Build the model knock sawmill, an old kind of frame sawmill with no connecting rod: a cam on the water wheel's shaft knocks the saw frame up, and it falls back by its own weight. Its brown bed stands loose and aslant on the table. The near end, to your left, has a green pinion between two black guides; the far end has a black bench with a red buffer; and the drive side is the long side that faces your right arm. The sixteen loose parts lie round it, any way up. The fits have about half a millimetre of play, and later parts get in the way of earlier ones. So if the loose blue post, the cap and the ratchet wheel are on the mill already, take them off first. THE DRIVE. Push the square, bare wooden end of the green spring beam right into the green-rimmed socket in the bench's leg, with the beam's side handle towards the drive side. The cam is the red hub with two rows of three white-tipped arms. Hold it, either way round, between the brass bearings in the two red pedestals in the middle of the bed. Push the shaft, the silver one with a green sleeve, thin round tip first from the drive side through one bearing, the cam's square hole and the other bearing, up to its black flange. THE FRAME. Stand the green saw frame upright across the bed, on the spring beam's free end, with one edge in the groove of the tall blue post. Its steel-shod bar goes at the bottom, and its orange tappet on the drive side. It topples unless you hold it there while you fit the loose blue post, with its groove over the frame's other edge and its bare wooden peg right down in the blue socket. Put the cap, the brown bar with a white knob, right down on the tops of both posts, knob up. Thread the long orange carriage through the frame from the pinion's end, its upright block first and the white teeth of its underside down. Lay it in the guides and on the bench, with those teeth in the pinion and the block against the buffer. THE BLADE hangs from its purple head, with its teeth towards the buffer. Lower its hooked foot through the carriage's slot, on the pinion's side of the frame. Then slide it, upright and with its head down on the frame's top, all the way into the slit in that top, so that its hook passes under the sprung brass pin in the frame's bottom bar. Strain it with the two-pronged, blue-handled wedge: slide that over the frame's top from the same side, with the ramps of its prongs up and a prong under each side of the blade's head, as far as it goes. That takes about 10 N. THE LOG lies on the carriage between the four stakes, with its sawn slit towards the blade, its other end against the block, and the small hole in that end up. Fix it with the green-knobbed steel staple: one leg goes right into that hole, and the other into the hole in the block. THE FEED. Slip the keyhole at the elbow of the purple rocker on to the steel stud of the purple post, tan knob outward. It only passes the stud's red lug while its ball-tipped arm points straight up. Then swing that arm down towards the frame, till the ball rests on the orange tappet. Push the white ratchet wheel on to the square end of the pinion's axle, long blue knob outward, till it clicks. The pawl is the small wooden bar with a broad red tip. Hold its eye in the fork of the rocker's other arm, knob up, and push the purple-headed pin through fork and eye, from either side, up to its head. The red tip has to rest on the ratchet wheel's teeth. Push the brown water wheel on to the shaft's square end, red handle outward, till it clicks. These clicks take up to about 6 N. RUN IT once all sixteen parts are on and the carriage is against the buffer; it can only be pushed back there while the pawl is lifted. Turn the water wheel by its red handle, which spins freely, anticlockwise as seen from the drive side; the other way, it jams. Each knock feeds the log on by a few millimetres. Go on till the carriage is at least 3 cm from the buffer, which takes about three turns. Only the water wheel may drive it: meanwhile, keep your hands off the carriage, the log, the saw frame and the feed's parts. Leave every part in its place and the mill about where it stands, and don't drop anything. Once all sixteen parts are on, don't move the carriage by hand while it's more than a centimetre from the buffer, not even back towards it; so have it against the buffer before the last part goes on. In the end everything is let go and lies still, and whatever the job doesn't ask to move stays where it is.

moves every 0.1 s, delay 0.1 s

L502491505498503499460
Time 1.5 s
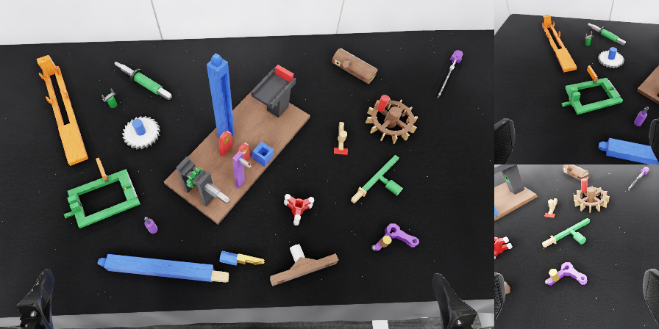C562 R571628275488546588599504511101 L426627274498549587600495505101

L505482510497505499460
L509470520495508498460
L512464527494510498460
L518461537493513498471
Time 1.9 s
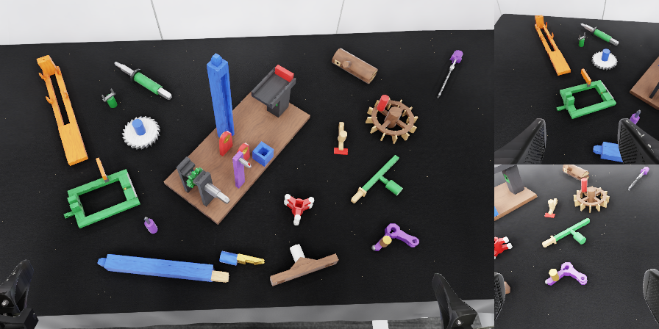C562 R571628275488546588599504511101 L428620279505554584600494498036

L522461544492514498488
L525468544493512499500
L527476540495510499500
L527481537496509499500
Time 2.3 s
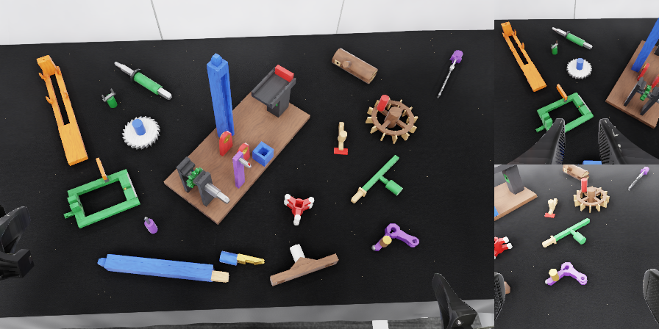C562 R571628275488546588599504511101 L436609292520561576598490483025

L516487526498504500500
L518490526498505500500
L525491528497506499500
L531490533496508499500
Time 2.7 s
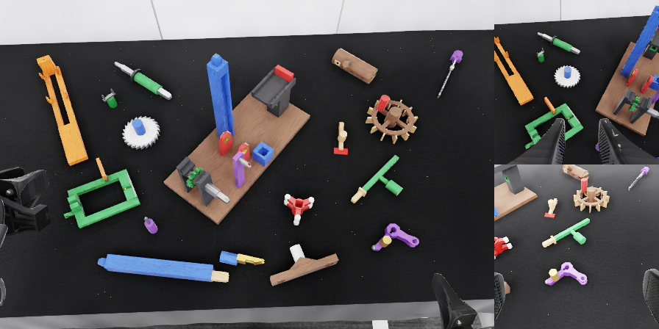C562 R571628275488546588599504511101 L440606301522565573597491478025

L523493524498506499500
L524495523498506500500
L530497524497507500500
L536497529497508500500
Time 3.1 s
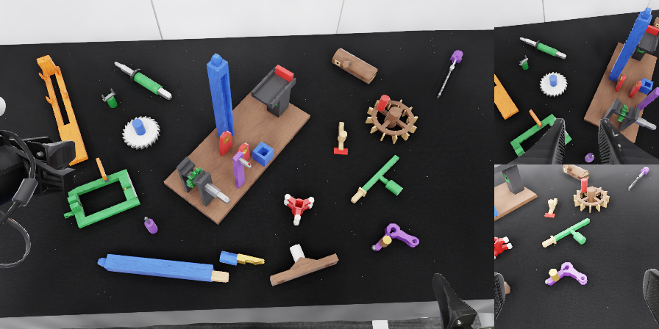C562 R571628275488546588599504511101 L448604310527568568595490472025

L525499521498505500500
L526500520498505499500
L531502521498505500500
L538502525498507500500
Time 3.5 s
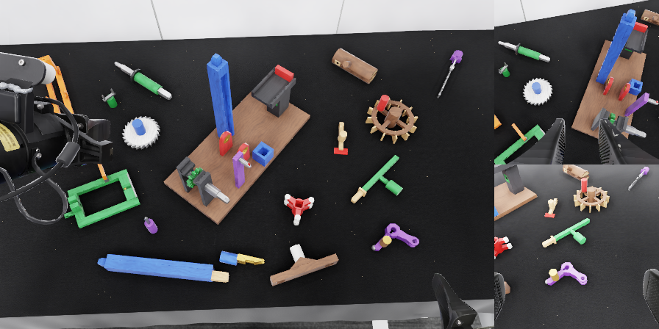C562 R571628275488546588599504511101 L457605317531572563593490466025

L528502518498505499500
L528504517499504500500
L533505517499505500500
L540507520498506500500
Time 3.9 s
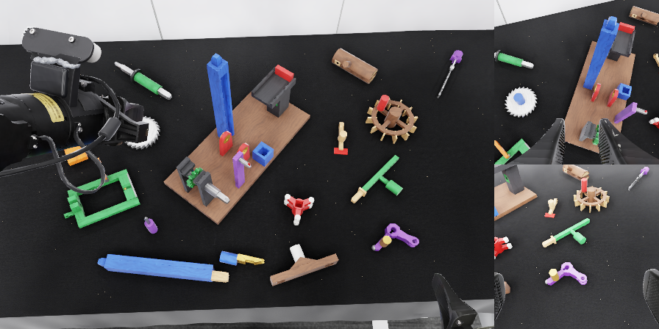C562 R571628275488546588599504511101 L466608323533574558591489461025

L528505515499504500500
L529507513499504500500
L533508513499505500500
L540510515498506500500
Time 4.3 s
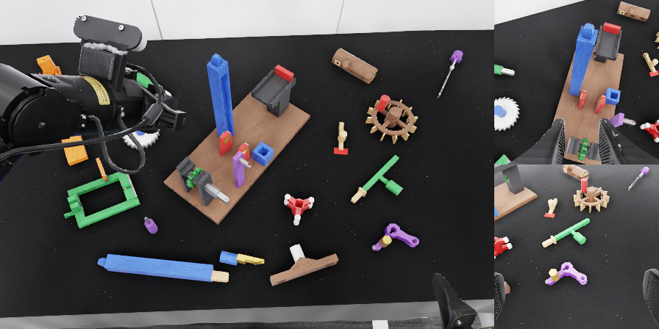C562 R571628275488546588599504511101 L475610328535576555590489457025

L529508511499504500500
L530509509499504500500
L535511509499505500500
L541514510498506501500
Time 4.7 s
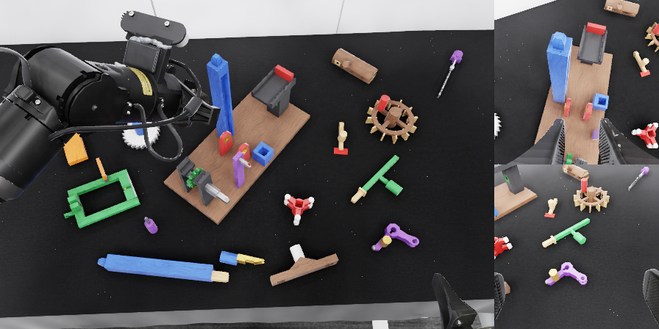C562 R571628275488546588599504511101 L486615332537578550587489452025

L530510507499504500500
L529512505499504500500
L533514504499504500500
L540517505499505501500
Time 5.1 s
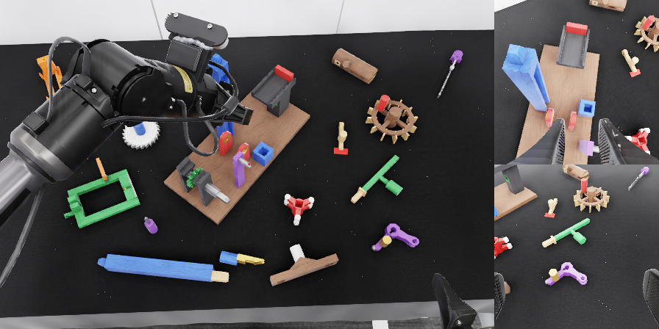C562 R571628275488546588599504511101 L496620334539580546584489447025

L530512503499503500500
L529513502499504500500
L532515501499504500500
L539519500499505501500
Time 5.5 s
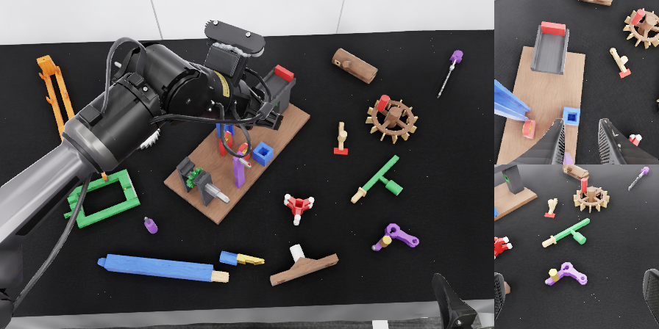C562 R571628275488546588599504511101 L505626336539582542582490444025

L530514499500504500500
L529515497500504500500
L531516496500504500500
L538520495499505501500
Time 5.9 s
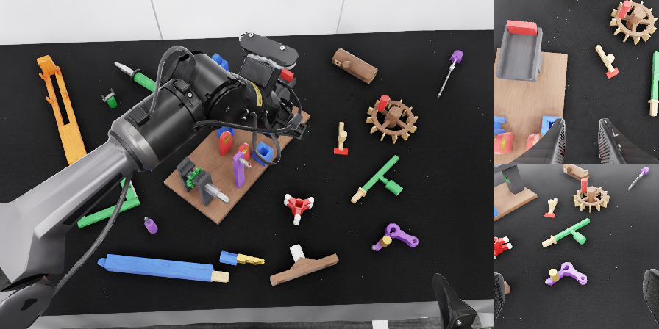C562 R571628275488546588599504511101 L515632335540583539579490440025

L528515496499504500500
L527516493499504501500
L529518491499504501500
L535522488499505501500
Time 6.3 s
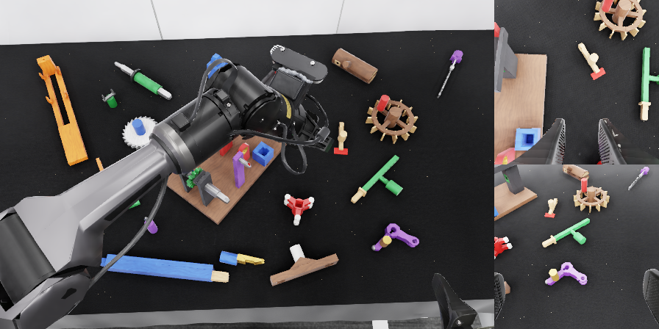C562 R571628275488546588599504511101 L524639334540585536577491436025

L526517490499503501500
L526517489499503501500
L528518488500504500500
L532522485499505501500
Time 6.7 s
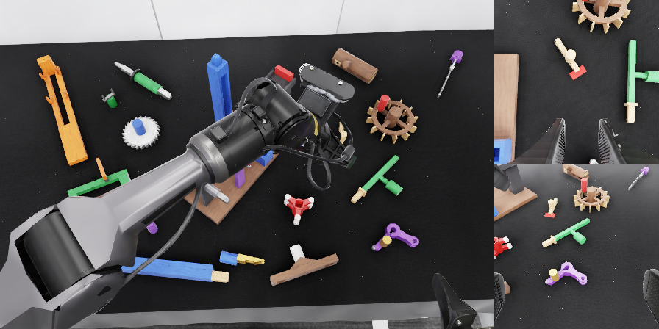C562 R571628275488546588599504511101 L531645331539586533574491434025

L524517488499504501500
L524518488499504501500
L525521487499504501500
L527523485499504501500
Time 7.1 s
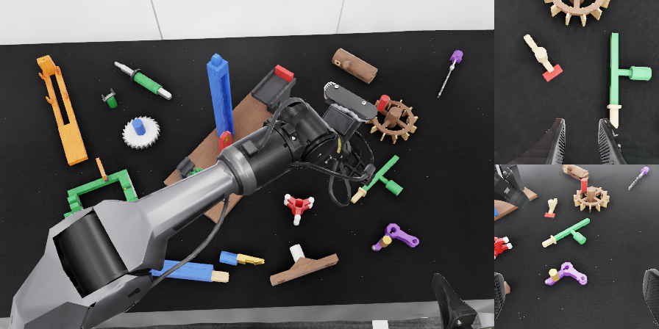C562 R571628275488546588599504511101 L540653327540587529571491430025

L520518487500503501500
L517516491
L516514496500501499500
L517514497500501499500
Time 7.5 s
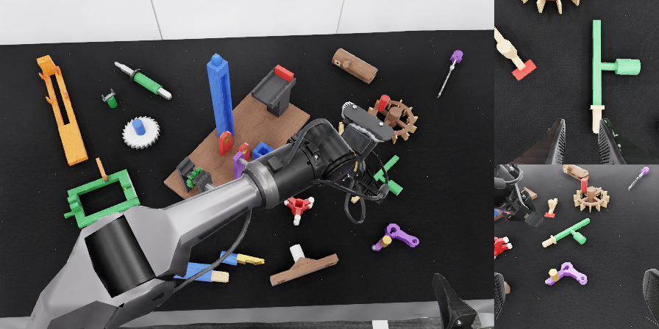C562 R571628275488546588599504511101 L546660324538588527569492428025

L515513497
L512509496
L510507498
L509505500
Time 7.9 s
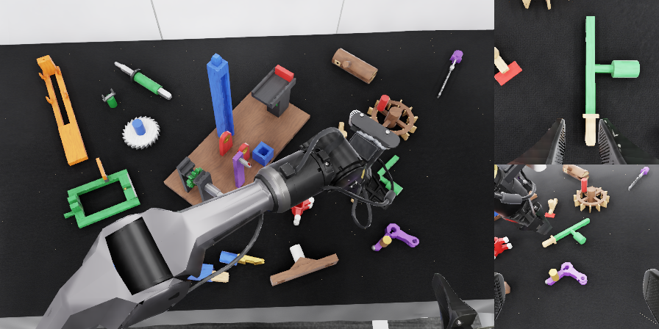C562 R571628275488546588599504511101 L548665323538589526569492428025

L509505501
L509506501
L508506501
L508505501
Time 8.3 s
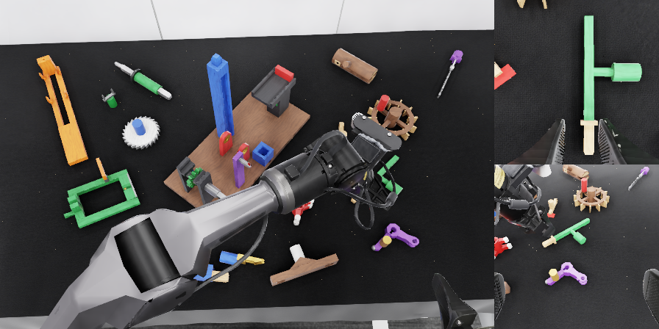C562 R571628275488546588599504511101 L550667324538589526568492428025

L506502501
L505500500
L505498500
L505498500
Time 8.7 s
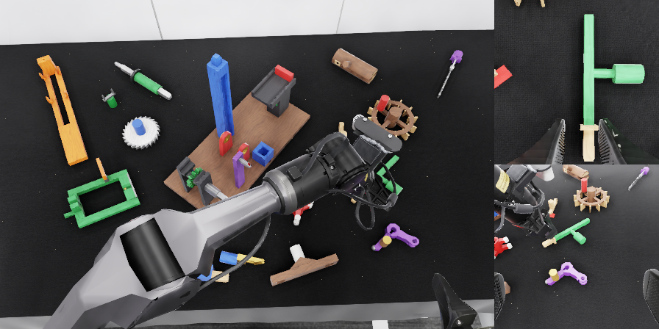C562 R571628275488546588599504511101 L550668324538589526568492428025

L504498500
L503499499
L503499499
L502499499
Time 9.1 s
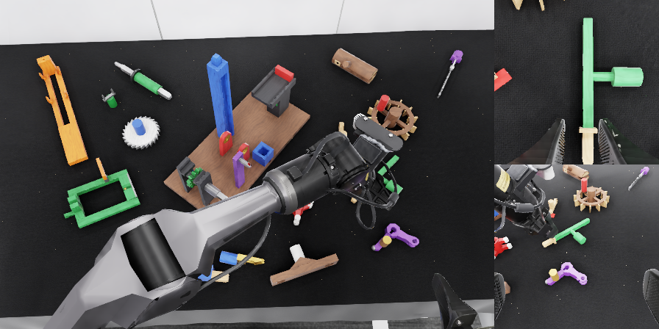C562 R571628275488546588599504511101 L551668325539588527569492428025

L502500499
hold
hold
hold
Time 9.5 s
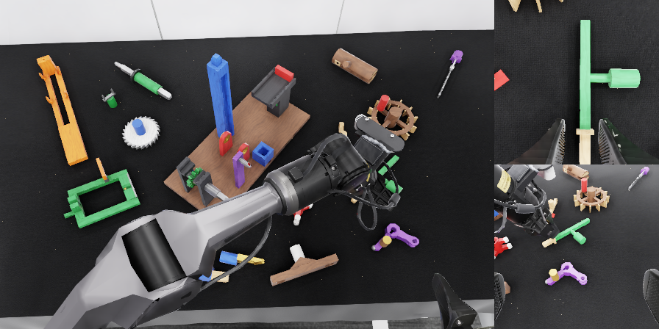C562 R571628275488546588599504511101 L551668324539588527568492427025

hold
L504503502501501500500
L508507504
L509509505501502500500
L506508503
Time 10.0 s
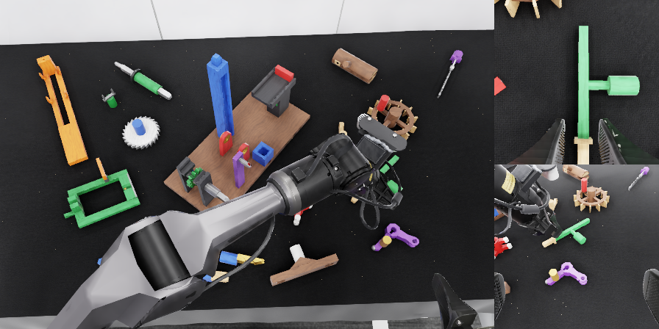C562 R571628275488546588599504511101 L554669326540587528568491427025

L502508502
L501508502
L501508502
L501508502
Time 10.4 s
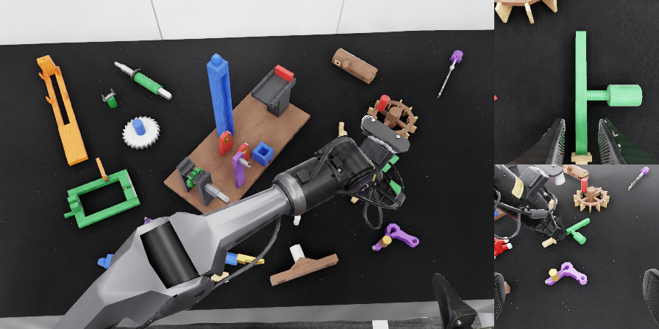C562 R571628275488546588599504511101 L556672327541587528567492427025

L500508501
L499508501
L498506501
L497504500
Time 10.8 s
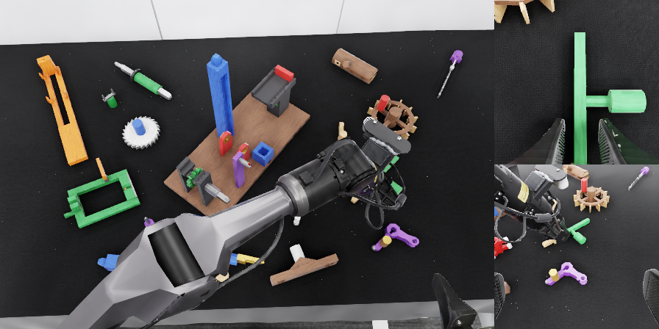C562 R571628275488546588599504511101 L557674327541587528567492427025

L496502500
L496501500
L496502500
L496502500
L497501500
L497501501
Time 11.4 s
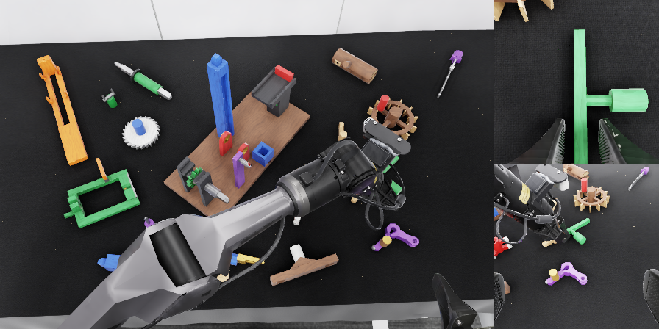C562 R571628275488546588599504511101 L556674327540587528567493426025

L498500501
hold
hold
hold
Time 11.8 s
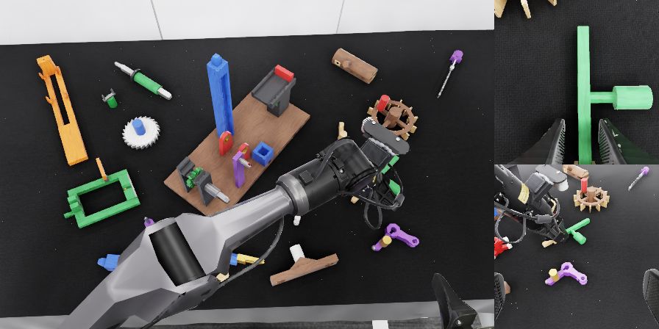C562 R571628275488546588599504511101 L556674327539588527567493426025

L500499500500500499475
L500499500500500499475
L500499500500500499490
L501499500500500499493
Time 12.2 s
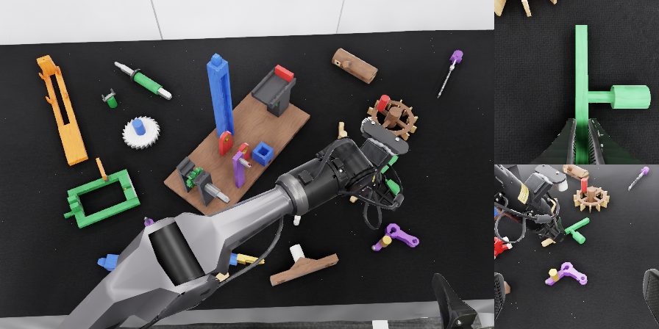C562 R571628275488546588599504511101 L556674327540588527567492426008

L501499500500500499493
L501499501501500500493
L500494501
L499489501
L499481501
L499473501
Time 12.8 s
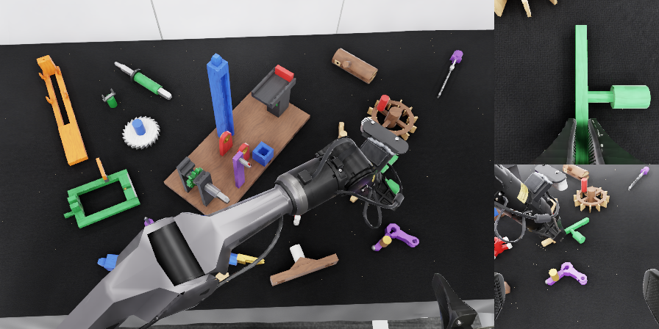C562 R571628275488546588599504511101 L556673327540588527567492426008

L500463497501502497493
L501457492501504495493
L501469492500504496493
R497497503501499503460 L501470488501506493493
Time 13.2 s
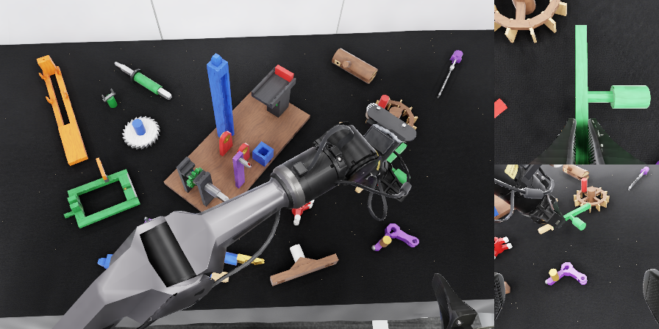C562 R571628275488546588599504511101 L556660327545585528565490424008

R494494506502497506460 L500469483502508491493
R493493507502497506460 L502471484503507490493
R490491510502497508463 L501464485504507488493
R488490513502497510477 L499460483505507487493
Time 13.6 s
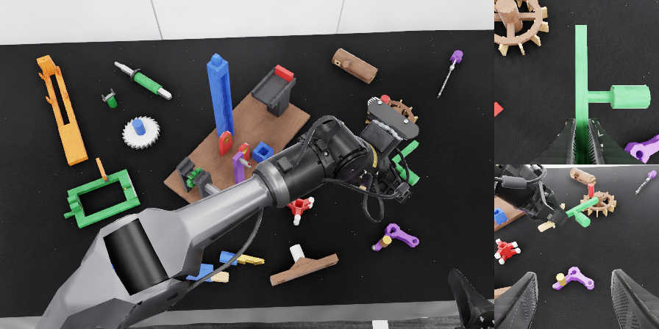C562 R569626276483543589599509514038 L556652322554580525558487419008

R487489514502496512492 L497459481505507487493
R484487515502495514500 L494458482506506487493
R483486515501494515500 L492458481506505487493
R482486515501494515500 L491459481506505488493
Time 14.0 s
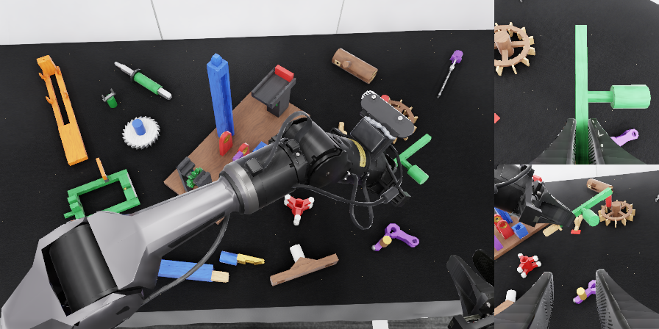C562 R564622280473538588596522520030 L553639317566571526550484415008

R482486515501495516500 L488460480506504488493
R481486514500495516500 L485461480506503488493
R481486514500495516500 L483463480507503488493
R481487513499495516500 L480465481507502488493
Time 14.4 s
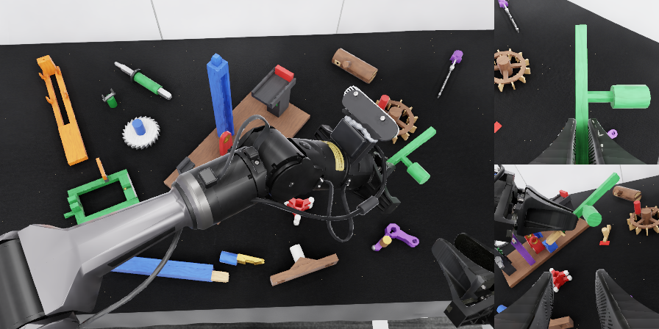C562 R559617283461532586589538526030 L547626311575560528545485412008

R481487513499495517500 L478467482507501488493
R482488512498495517500 L477468483507501488493
R482488511497496516500 L473471483508500488493
R482488511497496516500 L470474484508499489493
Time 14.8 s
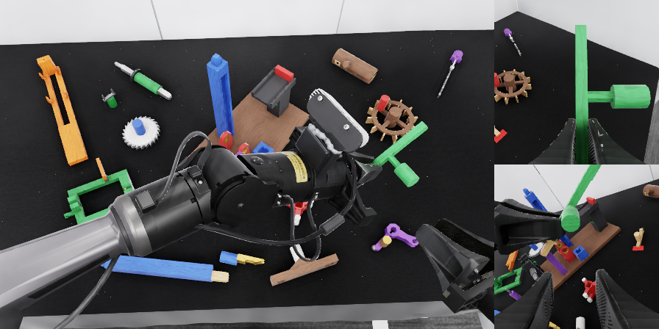C562 R553613286450526583579553531030 L538616306582548532543487411008

R482488511497496515500 L469476485508498489493
R482488510497496516500 L467479486508497490493
R482489510496496516500 L465482487508496490493
R483490510496497516500 L464484488508495491493
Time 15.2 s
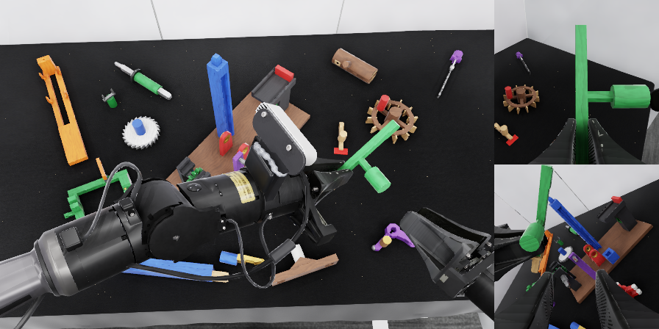C562 R547609288442519579567567533030 L526609301585535539545490411008

R483491509495497515500 L463488490508495492493
R482491509495497515500 L462492491508494492493
R482492508495497514500 L461494491508494493493
R482492508494497515500 L461498493509493493493
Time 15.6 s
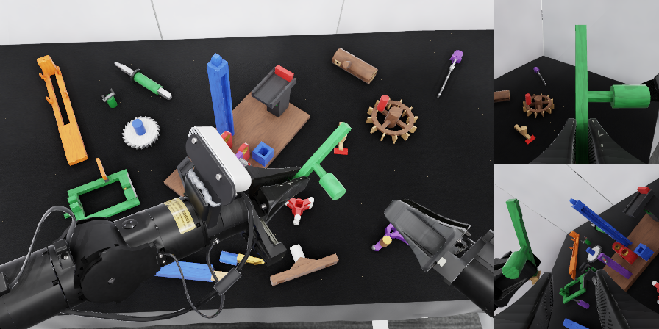C562 R542606290434513574552579532030 L513607297584524548550494414008

R482493508493498515500 L460500494508493494493
R483494508493498514500 L464501495507493495493
R480494507492498516500 L465503496506493496493
R477493507490498518500 L465506497506492496493
